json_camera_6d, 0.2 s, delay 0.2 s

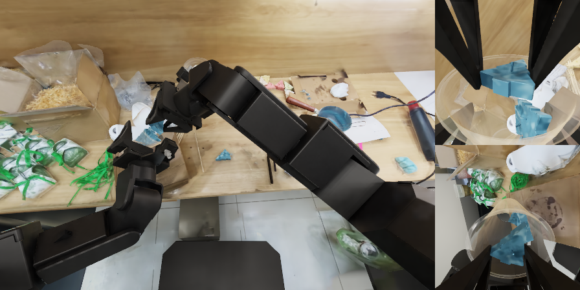R -137 -48 438, -77 37 51, 63 35 69, 38. L -177 -29 471, -14 -83 54, 63 34 69, 85. Base. Camera 594, 1 -51 -86
{"right": {"position": [-0.137, -0.048, 0.438], "rotation": [-0.080, -0.858, 0.507, 0.628, 0.352, 0.694], "gripper": 0.038}, "left": {"position": [-0.177, -0.029, 0.471], "rotation": [0.759, -0.443, -0.477, 0.635, 0.343, 0.693], "gripper": 0.085}, "base": [0.000, 0.000, 0.000]}

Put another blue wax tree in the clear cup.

{"right": {"position": [-0.139, -0.046, 0.440], "rotation": [-0.083, -0.858, 0.507, 0.628, 0.350, 0.695], "gripper": 0.031}, "left": {"position": [-0.177, -0.029, 0.470], "rotation": [0.759, -0.443, -0.478, 0.635, 0.342, 0.692], "gripper": 0.079}, "base": [0.000, 0.000, 0.000]}
